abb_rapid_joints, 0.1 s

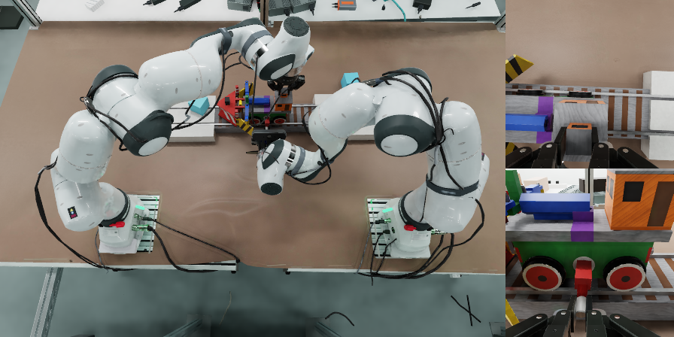R joints 58 35 16 -121 -98 116 150, 341 -16 65, 87 3 -49, 3 -100 0, 13. L joints -65 35 12 -80 -2 119 -60, 423 -77 217, 13 1 -99, 5 -100 0, 29. Camera -248 14 1157, 36 2 -93, 1 -100 -2
T_ROB_R: MoveAbsJ [57.7,34.9,16.3,-121.4,-98.4,115.9,150.5], vmax, fine, tool0;
T_ROB_R: g_MoveTo 12.9;
T_ROB_L: MoveAbsJ [-65.5,35.3,12.1,-80.5,-1.6,118.7,-59.6], vmax, fine, tool0;
T_ROB_L: g_MoveTo 29.3;

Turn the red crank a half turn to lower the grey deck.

T_ROB_R: MoveAbsJ [57.5,34.9,16.3,-121.3,-97.9,116.0,149.9], vmax, fine, tool0;
T_ROB_R: g_MoveTo 0.1;
T_ROB_L: MoveAbsJ [-65.4,35.3,12.1,-80.2,-1.6,118.6,-59.7], vmax, fine, tool0;
T_ROB_L: g_MoveTo 28.8;
